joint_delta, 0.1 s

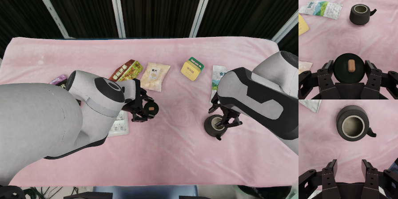R joints 10 -10 -17 -152 15 131 5, 372 -252 157, -15 27 -95, -92 -38 4, 45. L joints -22 4 1 -147 -81 141 90, 405 -8 132, 4 -69 -73, -100 -7 1, 56. Camera 150 -8 862, 37 1 -93, 4 -100 1

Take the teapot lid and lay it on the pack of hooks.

R493511505497437521490501 L535479531472538454536460
